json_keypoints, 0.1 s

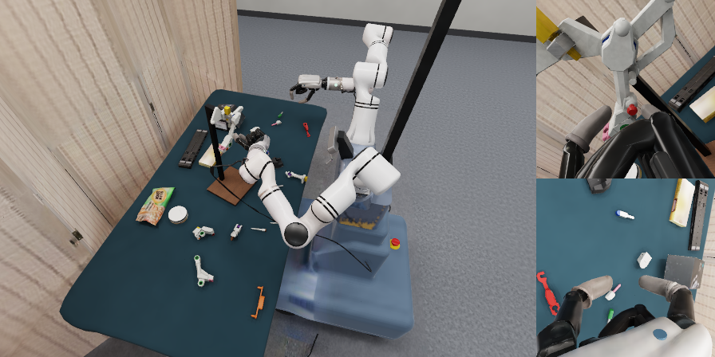R 284 -376 239, 48 31 -82, 85 9 52, 29, tips 14 94 120, 4 122 150, -8 77 94, -25 82 78, -43 76 77. L 435 19 329, 97 -22 -15, -26 -70 -66, 29, tips 19 94 118, 44 120 142, 34 76 79, 51 74 70, 61 81 51. Camera 133 785 1053, 15 -63 -76, -97 -24 0
{"right": {"points": [226.3, -412.4, 337.4, 262.8, -377.8, 225.8, 304.3, -373.5, 251.4], "thumb": [13.8, 94.0, 120.4], "index": [4.5, 122.1, 150.5], "middle": [-8.0, 77.4, 93.8], "ring": [-24.7, 81.6, 77.5], "little": [-43.2, 75.6, 77.1]}, "left": {"points": [319.1, 45.3, 346.7, 428.6, 2.0, 312.8, 441.3, 36.5, 345.3], "thumb": [19.1, 94.4, 117.8], "index": [44.4, 119.8, 142.0], "middle": [34.2, 75.6, 78.7], "ring": [50.9, 74.4, 69.8], "little": [60.8, 80.5, 51.3]}}

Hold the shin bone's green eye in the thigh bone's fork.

{"right": {"points": [226.5, -412.1, 337.4, 260.1, -378.0, 223.8, 307.3, -373.2, 252.9], "thumb": [13.9, 94.4, 119.7], "index": [4.5, 122.0, 150.4], "little": [-43.2, 75.6, 77.0]}, "left": {"points": [313.3, 46.8, 348.4, 422.1, 1.6, 312.6, 436.3, 40.5, 349.4], "thumb": [18.8, 94.7, 117.2]}}
